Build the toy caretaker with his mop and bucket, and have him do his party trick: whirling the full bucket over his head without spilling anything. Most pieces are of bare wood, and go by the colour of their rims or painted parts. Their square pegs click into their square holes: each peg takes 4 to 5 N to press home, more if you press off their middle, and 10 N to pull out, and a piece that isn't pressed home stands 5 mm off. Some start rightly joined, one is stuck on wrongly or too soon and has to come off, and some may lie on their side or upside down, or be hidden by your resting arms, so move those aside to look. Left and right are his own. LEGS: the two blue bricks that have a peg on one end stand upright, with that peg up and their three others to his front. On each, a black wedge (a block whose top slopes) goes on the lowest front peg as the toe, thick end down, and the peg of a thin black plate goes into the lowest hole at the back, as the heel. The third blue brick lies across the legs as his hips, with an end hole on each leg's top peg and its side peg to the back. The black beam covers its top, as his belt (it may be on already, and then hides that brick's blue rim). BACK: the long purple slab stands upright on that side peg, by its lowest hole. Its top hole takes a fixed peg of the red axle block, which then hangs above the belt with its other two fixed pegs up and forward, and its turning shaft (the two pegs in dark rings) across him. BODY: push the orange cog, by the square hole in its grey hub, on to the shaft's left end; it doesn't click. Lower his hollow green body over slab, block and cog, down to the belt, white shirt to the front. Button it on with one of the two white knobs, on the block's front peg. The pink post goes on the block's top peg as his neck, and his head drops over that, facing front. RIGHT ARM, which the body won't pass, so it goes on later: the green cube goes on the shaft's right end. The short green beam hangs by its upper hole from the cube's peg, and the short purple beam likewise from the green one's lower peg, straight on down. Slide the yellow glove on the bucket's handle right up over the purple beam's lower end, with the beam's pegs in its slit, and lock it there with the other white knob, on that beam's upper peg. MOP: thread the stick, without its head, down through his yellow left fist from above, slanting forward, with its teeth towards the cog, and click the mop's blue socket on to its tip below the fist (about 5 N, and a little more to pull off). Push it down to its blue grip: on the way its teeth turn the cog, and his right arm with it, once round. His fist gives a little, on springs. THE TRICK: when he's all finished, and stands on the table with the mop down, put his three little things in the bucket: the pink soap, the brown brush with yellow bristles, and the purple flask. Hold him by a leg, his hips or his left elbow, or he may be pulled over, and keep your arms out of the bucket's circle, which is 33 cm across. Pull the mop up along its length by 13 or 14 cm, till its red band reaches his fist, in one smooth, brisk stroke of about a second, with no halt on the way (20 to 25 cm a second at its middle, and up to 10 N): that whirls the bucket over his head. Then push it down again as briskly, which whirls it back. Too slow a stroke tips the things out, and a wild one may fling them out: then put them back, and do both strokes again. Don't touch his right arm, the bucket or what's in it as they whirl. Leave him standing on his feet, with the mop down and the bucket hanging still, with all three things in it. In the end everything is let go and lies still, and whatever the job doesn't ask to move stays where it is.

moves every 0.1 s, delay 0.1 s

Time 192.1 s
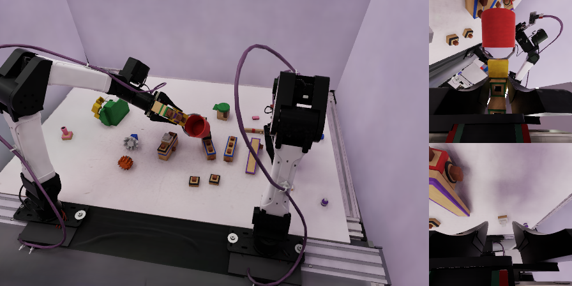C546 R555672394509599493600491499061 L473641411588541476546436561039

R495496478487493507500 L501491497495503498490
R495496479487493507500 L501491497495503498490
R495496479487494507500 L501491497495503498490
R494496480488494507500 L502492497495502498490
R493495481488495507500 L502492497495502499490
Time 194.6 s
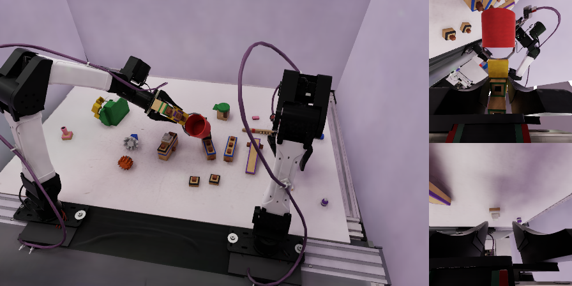C546 R560672387509597479599494511061 L474639410588539472547438563039

R488496493495500506500
R488496493495500506500
R488496493495500506500
R488496493495500506500
R488497493496500505500
R489497494497500505500
R489497494497500505500
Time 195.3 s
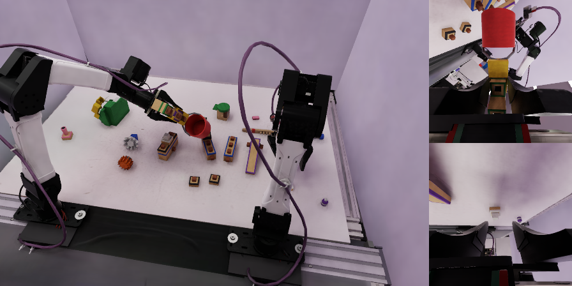C546 R559672387508597478599494511061 L474639410588539472547438563039

R490497494497500505500
R490506490495500505500
R490514487493499505500
R490519485492499505500
R490518485492499505500
R490516486494499505500
R491514488496500505500
R491514488497500504500
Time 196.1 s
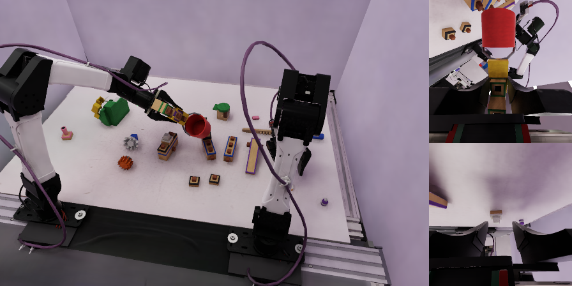C546 R559677385507596474599496512061 L474639410588539472547438563039

R491514488496500505500
R491514488496500505500
R492513488496500505500
R492513487496500504500
R492511487496500504500
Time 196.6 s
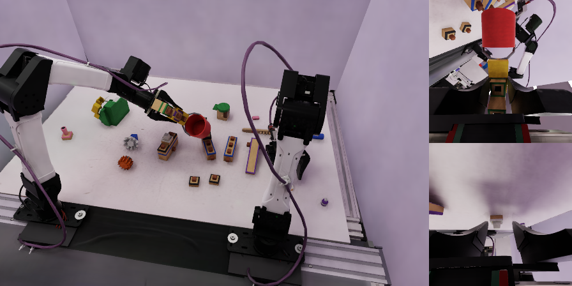C546 R559681384507596474599496512061 L474639410588539472547438563039

R492508489496500504500
R492506489496500504500
R492504489496500504500
R492503489496500504500
R491503488496500505500
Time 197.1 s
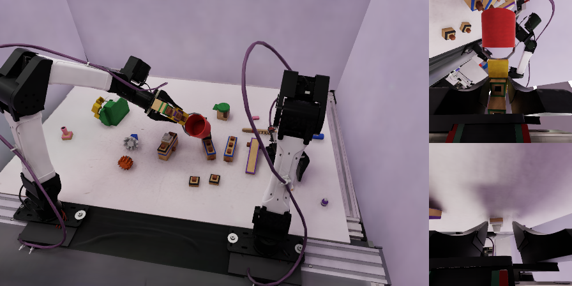C546 R559682384507596475599496512061 L474639410588539472547438563039

R491503488496500505500
R491503487496500505500
R491503487496500505500
R491502488495500505500
R491502488496500504500
R491502489496500504500
R491502489496500504500
R491502489496500504500
R491502489496500504500
R491502489496500505500
R492501489496500504500
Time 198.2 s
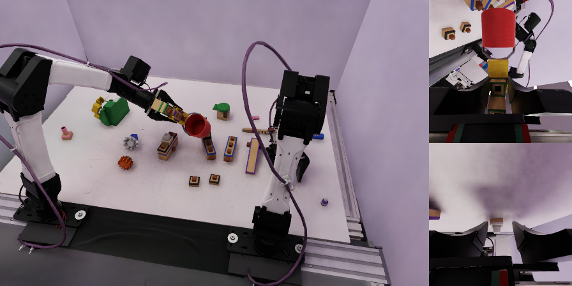C546 R559683383507596474599496512061 L474638410588539472547438563039

R493500492497500503500
R494499493497500503500
R495499493497500503500
R495499493497500503500
R495499493497500503500
R495499493497500503500
R495499493497500502500
R495499493497500502500
R495499493497500502500
R495499493497500502500
R495499493497500502500
R495499494497500502500
R496499495498500502500
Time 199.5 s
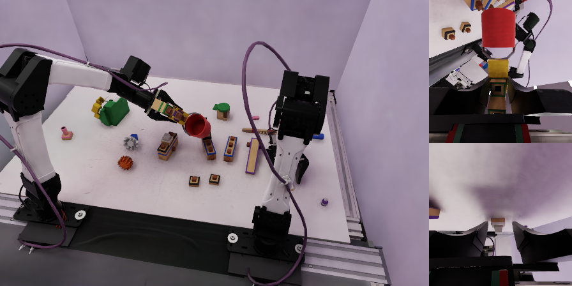C546 R558683382505596472599498512061 L474638410588539472547438563039

R498500497
R499500498
hold
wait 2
R499500499499500501460
R499500499499500501460
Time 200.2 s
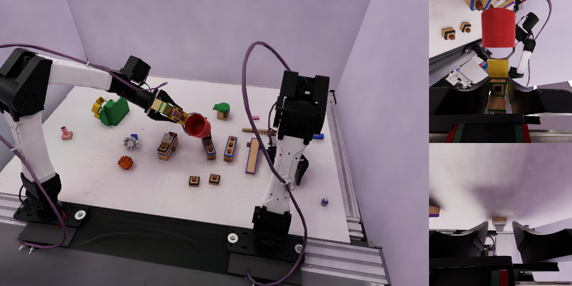C546 R557683381504596471599499512051 L474638410588539472547438563039

R499500500500500500469
R500500500500500500490
R500500500500500500490
R500500500500500500490
R500488501
R500476502
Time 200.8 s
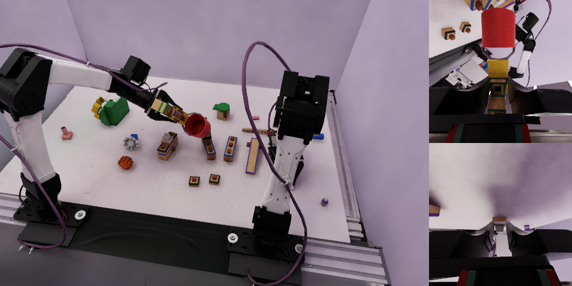C546 R557683381504595471599500511030 L474638410588539472547438563039

R495463507505502500490
R492453516512504500490
R485458526520507500490
R479468532524510501490
R473478535526512503490
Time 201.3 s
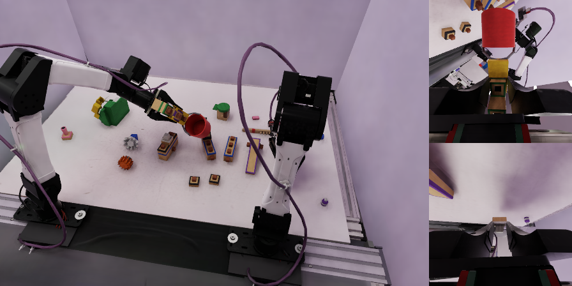C546 R554672383502598480600500508030 L474638410588539472547438563039

R471484538527513504490
R470484541529514506490
R468483541530513507490
R467480542530513510490
R466477543531512511490
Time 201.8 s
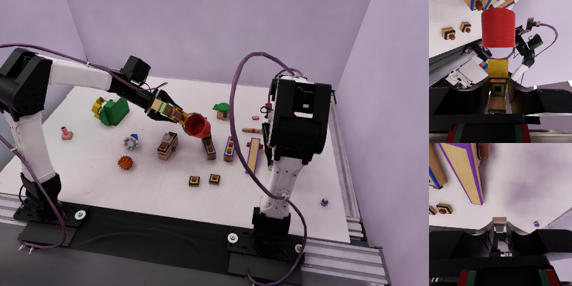C546 R543667392495600506600506497030 L474638410588539472547438563039

R464472543531511513490
R463468542531510514490
R461464540531508516490
R461461539530507517490
R471468532524505514490
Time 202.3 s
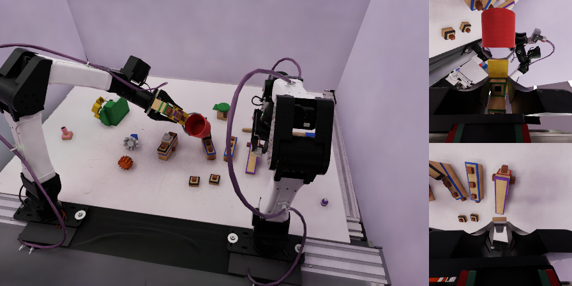C546 R531659401483592535597522491030 L474638410588539472547438563039

R470465530523504515490
R468463529524503516490
R472467525521502514490
R468460524523501515490
R467456523524501517490
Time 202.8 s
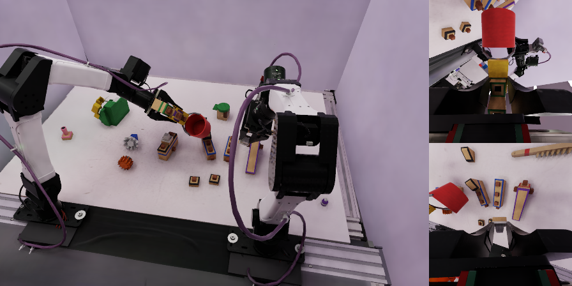C546 R522651405472581551593537493030 L474638410588539472547438563039

R471462521521500515490
R467458518522499517490
R465455517524498518490
R469461515521498516490
R465458511522496518490
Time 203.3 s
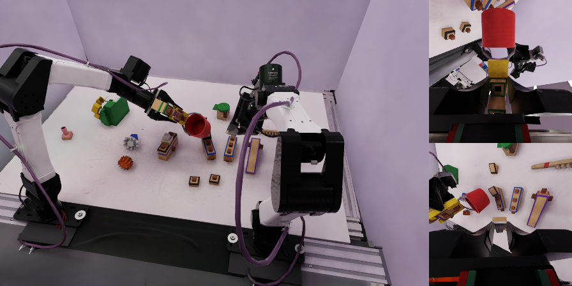C546 R511643406459567562585552500030 L474638410588539472547438563039

R462455510523495520490
R455459504524492522490
R450461499525491524490
R453464496524491524490
R459467496523491523490
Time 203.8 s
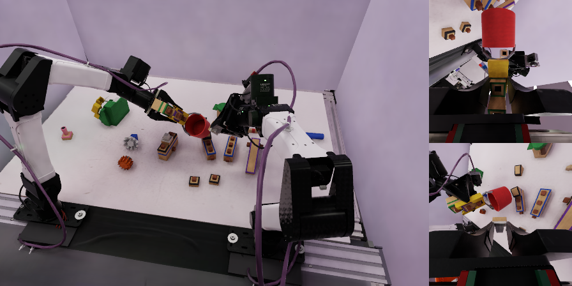C546 R497640402443548566573567514030 L474638410588539472547438563039

R467466497521493521490
R475465501519495517490
R477464507517496513490
R480465511516497510490
R481469512514498508490
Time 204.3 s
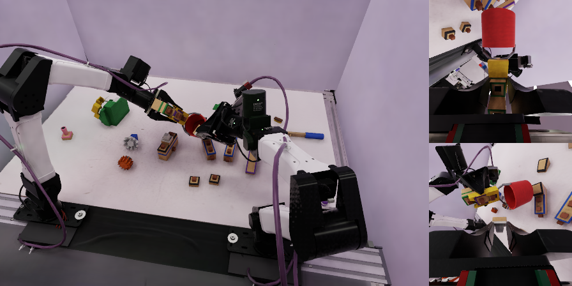C546 R488638399432532566561575525030 L474638410588539472547438563039

R484474512512499507490
R487477512511500506490
R489478513510501506490
R489478513510501505490
R490478513510501505490
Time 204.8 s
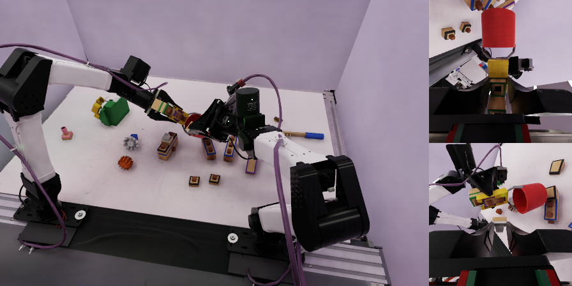C546 R484637400429529564557577528030 L474638410588539472547438563039

R492478511510502505490
R495476511511502505490
R496476510511502505490
R497477509510502504490
R497478509509502504490
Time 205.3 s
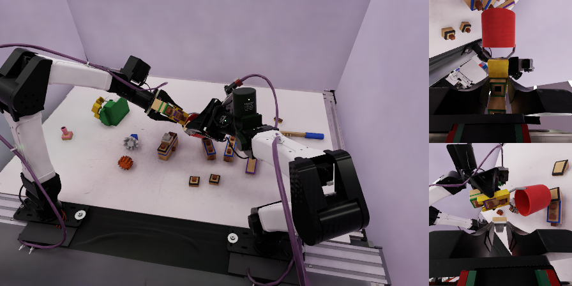C546 R482637401429528565557577529030 L474638410588539472547438563039

R498479508509502504490
R498479508509502504490
R497479508509501504490
R497479508509501504490
R497479508509501504490
R497479508509501504490
R497479508509501504490
R498480507508501504490
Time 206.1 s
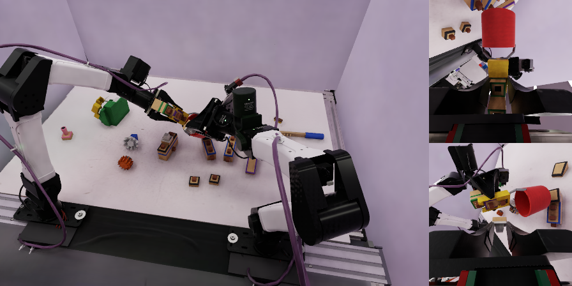C546 R482636402429526565556577530030 L474638410588539472547438563039

R498482506507501503490
R499486505506501502490
R499488504505501502490
R499488504505501502490
R499489503505501501490
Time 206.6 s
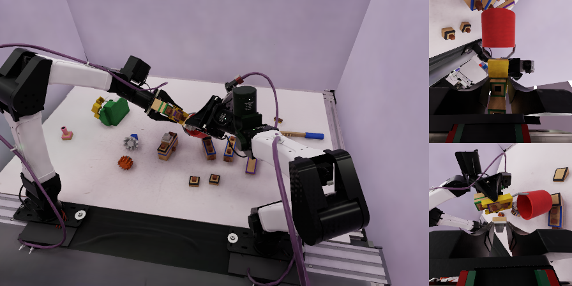C546 R482634403429524567555577532031 L474638410588539472547438563039

R499490503504500501490
R499490503504500501490
R499490503504500501490
R499490503504500501490
R499490503504500501490
R499490503504500501490
R499490503504500501490
R499490503504500501490
R500491502503500501490
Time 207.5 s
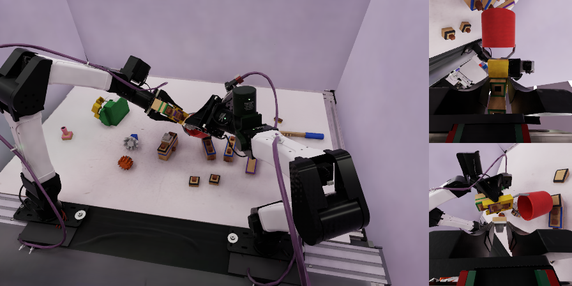C546 R482634403429522567555577533031 L474638410588539472547438563039

R500493502
R500494501
R500494501
R500495501
R500495501
R500495501
R500495501
R500495501
R500495501
R500495501
R500496501
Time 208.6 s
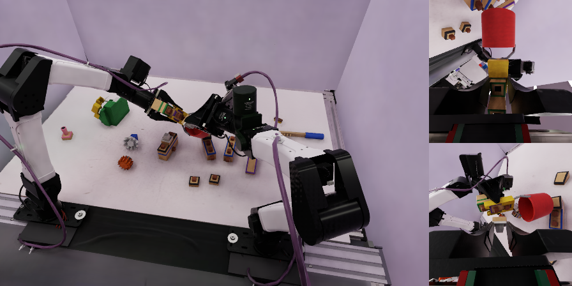C546 R482633403429521567555577534031 L474638410588539472547438563039

R500497501
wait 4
R496500500
R492500500501500500490
R492500500
R491501501
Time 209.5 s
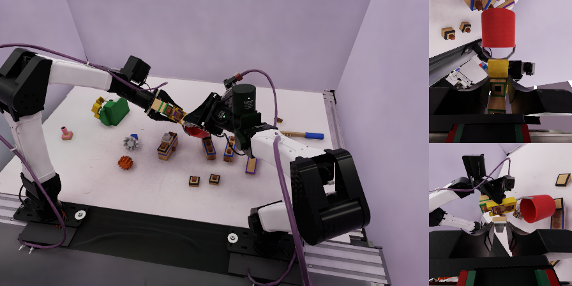C546 R480632403428520567554576536031 L474638410588539472547438563039

R493502502501501501490
R491502502
R494501502
R496503503
R497503505
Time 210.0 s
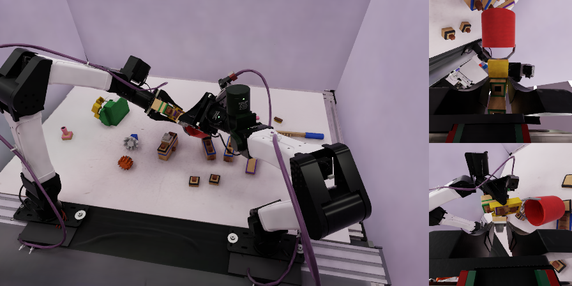C546 R477631403428519567554576537031 L474638410588539472547438563039

R498503504
R498503503
hold
hold
hold
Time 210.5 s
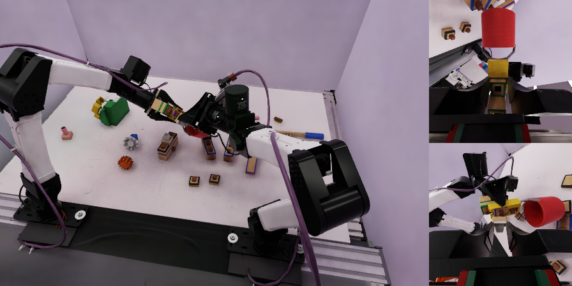C546 R477632404428519567554576536031 L474638410588539472547438563039

hold
hold
hold
hold
hold
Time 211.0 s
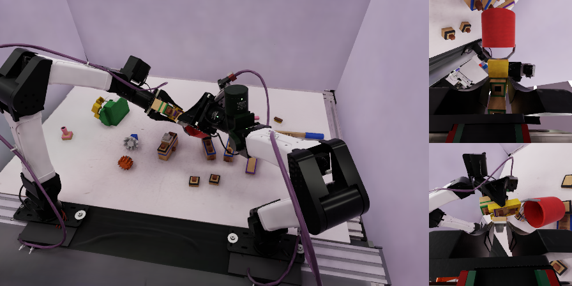C546 R477632404429519567554576536031 L474638410588539472547438563039

R499500501
R499500502499501500490
R498500502
R498499503
R498499504
R498499505 L500500499
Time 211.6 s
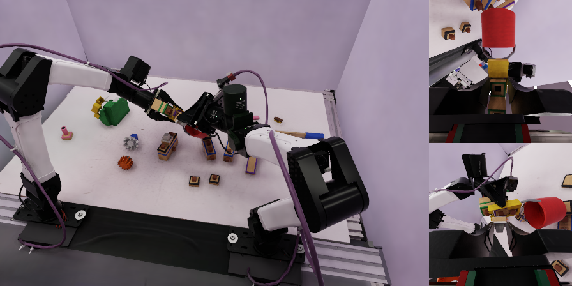C546 R476632405429520568554576535031 L474638410588539472547438563039

R498498505 L500500498500501500490
R499497504502501500490 L501499497
R499496504 L501499497499502499490
R499495504 L501499496
R499496503 L501499496
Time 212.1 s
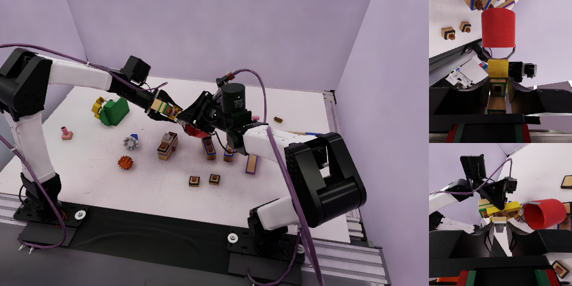C546 R476632406430520568555576534031 L474638410588539472547438563039

R499496503 L501499496
R499496503 L501499496
R499495503 L501499496
R500495503 L501499496
R500495503 L501499496
R500495502 L501499496
R500495502 L501499496
R500495502 L501499496
R500495502 L501500496
R500495502 L501499496
R500495502 L501499496
R500496502 L501499496
R502494505502501501490 L501501496
R504492508503502502490 L500502495
R504489509504502502490 L500503495498502501490
R505487509505503502490 L500504494498502501490
R506489509505503502490 L500502492498503500490
R507491511504504501490 L500501491497503500490
R509493511504504501490 L500500490497503500490
R510494512503505500490 L500499490497504499490
R511496513503505500490 L500498489497504499490
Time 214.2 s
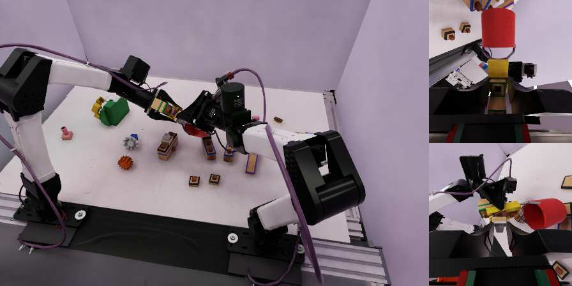C546 R475632407429520568555576534031 L474638411588538473547438563039

R513498513502506500490 L500497489497504499490
R512498513502506500490 L500498489497504499490
R512497513502506499490 L500498489497504499490
R511498511502506499490 L500498489497504499490
R511498511502506499490 L500498489497504499490
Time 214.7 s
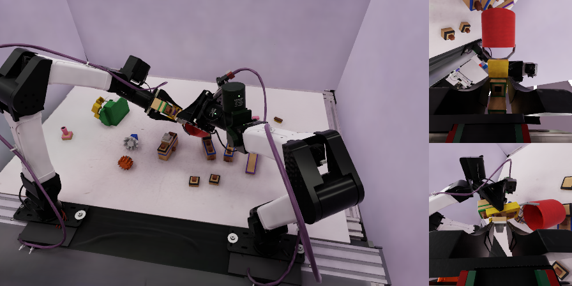C546 R476632407430520568555577534030 L474638411588538473546437563039

R511498511502506499490 L500498489497504499490
R511498511502506499490 L500498489497504499490
R511498511502506499490 L500498489497504499490
R511498511502506499490 L500498489497504499490
R513496513503507499490 L500499490497504499490
R514494514504508500490 L499500490497504500490
R515493515505508500490 L499501490497503500490
R515493515505508500490 L499501490497503500490
R515493515505508499490 L499501490497503500490
R515493515505508499490 L499501489496504500490
R515493515505508499490 L499501489496504500490
R515493515505508500490 L499501490497503500490
R515493515505508500490 L499501490497503500490
R515493515505508499490 L499501490497504500490
R515493515505508499490 L499501490497504500490
R514493517506502499490 L499501489496504500490
R513492519507495499490 L499501488496504500490
R510493518507488499490 L500501488497504500490
R507493517508485499490 L500501489497504500490
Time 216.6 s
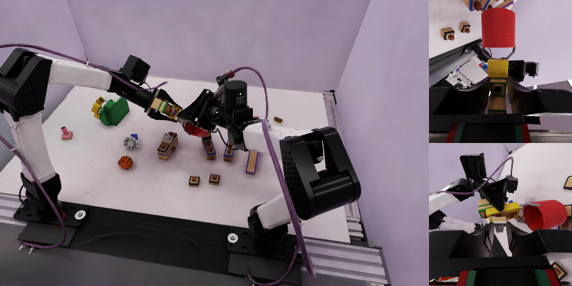C546 R476632408423520561550578538030 L474638411588538473546437563039

R507493514509487499490 L501501489497504500490
R506493512509489499490 L501501489497504500490
R505493510509491499490 L502501489497504500490
R504494509508491500490 L502501489498504500490
R505498509505496499490 L502496487498505498490
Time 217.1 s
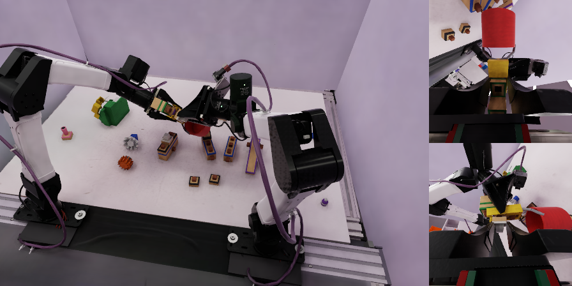C546 R475632409413518546541577548031 L473638412588538474546437563039

R507502509503500498490 L502492486498506497490
R508505509502503497490 L503489485498507496490
R509506510502504498490 L503490485498506496490
R506505509502504498490 L504490485499506496490
R504505509502503498490 L505490484499507496490
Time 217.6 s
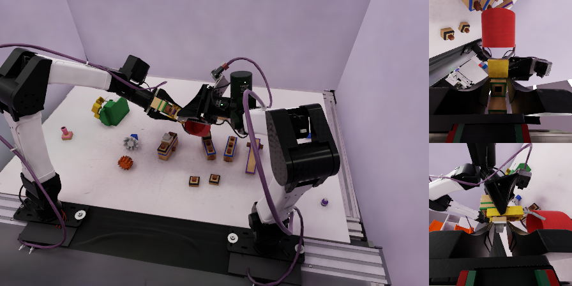C546 R474632409411517542538577551031 L473638411589538473546437563039

R503503511503504498490 L506490481499508496490
R502501513504505498490 L507490478498509496490
R502501514504505498490 L508489477498509495490
R504501515504506498490 L508489478498509495490
R504501515504506498490 L508490478498509496490
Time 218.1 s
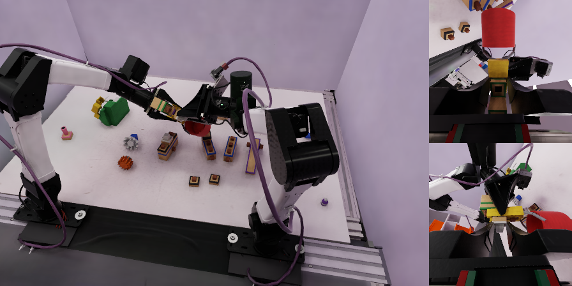C546 R474632409410517541538577551031 L473638411589538473546437563039

R504501515504506498490 L508490478498509496490
R504501515504506498490 L508489478498509495490
R504501515504506498490 L508489478498509495490
R504501515504507498490 L508489478498509495490
R505501515504507498490 L508489478499509495490
R505501515504507498490 L508490478498509495490
R504500511503505498490 L505492484499506497490
R503500507502503499490 L504495489499504498490
R502500505501502499490 L502496493499503498490
R502500503501501500490 L501498496500502499490
R501500501500500500490 L500499498500501500490
L500499499
R502502499 L499500501500500500490
R502503498498499500490 L498500504500499500490
R503504496 L496501507501498500490
R503505496497499500490 L496501508
R503505496497499500490 L496501507
R503505496497499500490 L496501507
R502505496497499500490 L497501507
R502505496 L497501507
R502505496 L497501507
R503505497 L496501507
R503505497 L496501507
R502505496 L497501506
R502505496 L498501505
R502505496 L498501505
R502505496 L498501505
R502505496 L498501505
R502505496 L498501505
R502505496 L498501505
R502505496 L499501504
R501505496 L499501503
R501505497 L499501504
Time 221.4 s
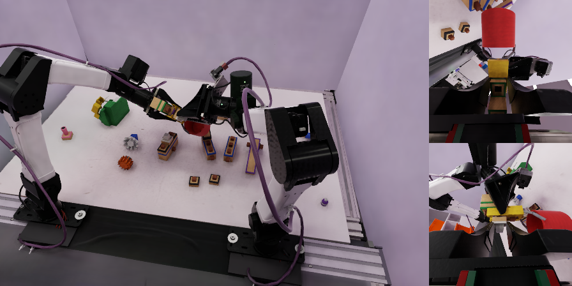C546 R474632409410516541537577551030 L473638411589537473546437563039

R501505497 L499501504
R501505497 L499501504
R501505497 L499501504
R501505497 L499501504
R501505497 L499501504
R501505497 L499501504
R501505497 L499502503
R500505497 L500502503
R500505497 L500501503
R500505497 L500501503
R500505497 L500501503
R501502499499500500490 L500501502
R501500500500500500490 L500500500500500500490
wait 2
R499500501
R498500502
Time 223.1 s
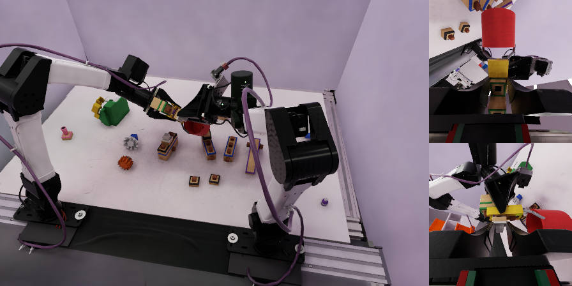C546 R474632409410516540537578551030 L473638412589537473546437563039

R497500503
R498500503
R498500503
R498500503
R497500503
R498500503
R498500503
R498500503
R498500503
R498500503
R498500503
R498500503
R498499502
